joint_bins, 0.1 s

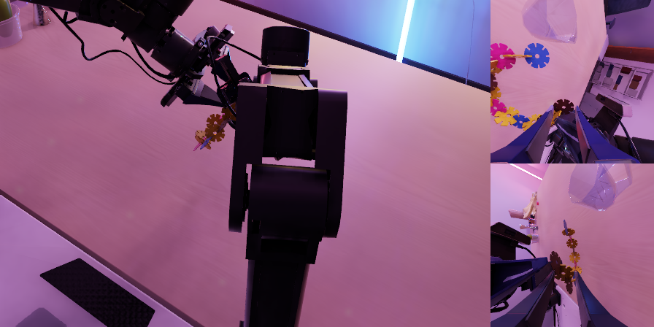R joints 33 86 61 -14 -22 54, 318 -14 160, 35 71 -60, -3 -64 -77, 31. L joints -32 91 69 -20 23 -74, 338 1 171, 35 -70 -63, 36 -52 77, 31. Camera -268 -476 707, 60 45 -66, 60 -80 0

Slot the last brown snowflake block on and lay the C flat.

128 128 128 128 128 128 1 128 128 128 128 128 128 2
